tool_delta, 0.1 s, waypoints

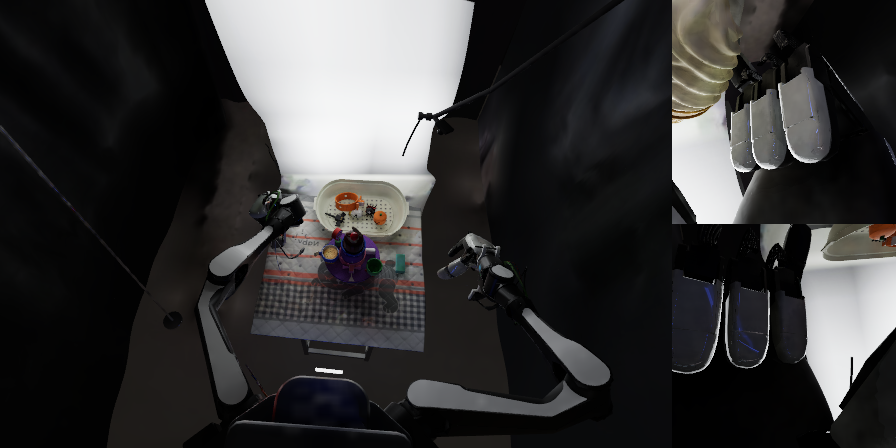R 335 1036 492, -75 61 27, -50 -25 -83, 69, tips 33 120 73, 36 25 80, 22 74 7, 37 72 -7, 50 71 -23. L -164 1128 703, 41 82 40, -89 27 36, 50, tips 23 -108 80, 23 -32 82, 19 -76 9, 34 -74 0, 49 -77 -18. Camera 1162, 1 86 52, 100 -1 0

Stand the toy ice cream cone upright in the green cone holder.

R500500500499501500506t500499500i500500500 L501500501500500500472t500502500i500498500
